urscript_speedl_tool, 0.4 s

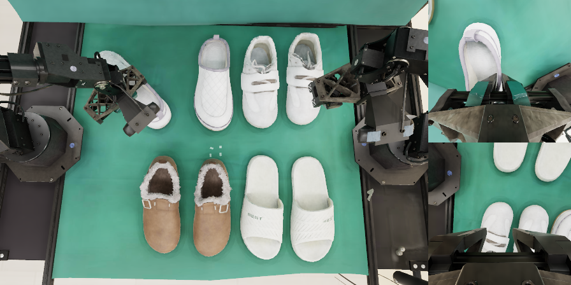R 255 560 209, -1 100 1, -98 -1 -18, 37. L -234 702 257, -9 99 7, -70 -1 -72, 9. Camera 767, 0 98 21, 100 0 0

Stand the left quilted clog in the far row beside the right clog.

speedl(in_tool([0.000, 0.000, 0.000, 0.00, 0.00, 0.00]), a=5) # right
rq_move(116) # right
speedl(in_tool([-0.006, 0.001, -0.046, -0.01, 0.00, -0.01]), a=5) # left
rq_move(255) # left
